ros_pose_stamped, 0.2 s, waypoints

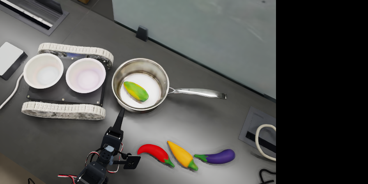R 180 27 57, 64 16 -75, 74 12 66, 102. Camera 99 -63 667, 32 15 -93, 50 -87 3
pose: {position: {x: 0.1800, y: 0.0265, z: 0.0565}, orientation: {x: 0.600, y: 0.717, z: 0.287, w: 0.209}}
gripper: {position: 0.1024}

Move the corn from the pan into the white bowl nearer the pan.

pose: {position: {x: 0.1819, y: 0.0266, z: 0.0590}, orientation: {x: 0.589, y: 0.725, z: 0.286, w: 0.213}}
gripper: {position: 0.0736}
